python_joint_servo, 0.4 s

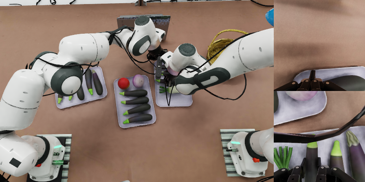R joints 29 24 15 -133 -8 161 -32, 375 -133 31, 2 11 -99, 99 -13 1, 26. L joints -31 62 -23 -67 4 137 -49, 512 -107 28, -6 -33 -94, 9 -94 33, 0. Camera -28 45 1025, 32 0 -95, -2 -100 0
right.servo_j([0.512, 0.411, 0.255, -2.327, -0.143, 2.807, -0.563])
right.gripper.move(0.026)
left.servo_j([-0.543, 1.088, -0.407, -1.178, 0.063, 2.392, -0.860])
left.gripper.move(0.000)

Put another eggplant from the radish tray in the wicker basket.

right.servo_j([0.347, 0.126, 0.352, -2.432, 0.035, 2.626, -0.775])
right.gripper.move(0.000)
left.servo_j([-0.541, 1.095, -0.407, -1.182, 0.063, 2.393, -0.855])
